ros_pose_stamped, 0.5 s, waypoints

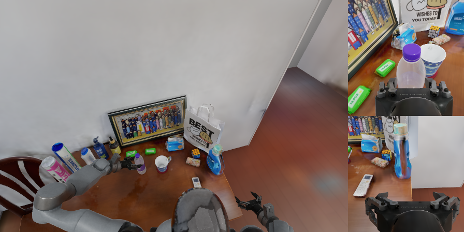R 305 -334 168, 78 24 -57, 28 -96 -2, 102. L 527 319 142, 49 -59 -64, -77 -64 0, 61. Camera -106 50 1297, 68 2 -73, 2 -100 -2
right_pose: {position: {x: 0.3048, y: -0.3338, z: 0.1676}, orientation: {x: -0.879, y: -0.119, z: -0.455, w: 0.075}}
right_gripper: {position: 0.1018}
left_pose: {position: {x: 0.5268, y: 0.3189, z: 0.1415}, orientation: {x: 0.821, y: -0.384, z: 0.382, w: 0.180}}
left_gripper: {position: 0.0614}

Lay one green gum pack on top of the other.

left_pose: {position: {x: 0.5281, y: 0.3196, z: 0.1392}, orientation: {x: 0.823, y: -0.382, z: 0.382, w: 0.177}}
left_gripper: {position: 0.0878}
